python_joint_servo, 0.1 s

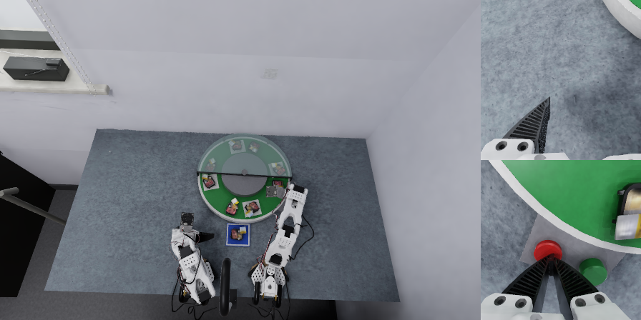R joints 13 24 -13 77 17, 238 -193 48, 6 -3 -100, 99 -9 6, 0. L joints -33 -104 89 67 -116, 126 173 40, 56 28 -78, 9 -96 -28, 113. Camera -82 -7 974, 46 0 -89, 4 -100 2
right.servo_j([0.231, 0.412, -0.226, 1.344, 0.294])
right.gripper.move(0.000)
left.servo_j([-0.583, -1.821, 1.558, 1.163, -2.022])
left.gripper.move(0.113)

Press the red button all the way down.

right.servo_j([0.228, 0.413, -0.310, 1.468, 0.291])
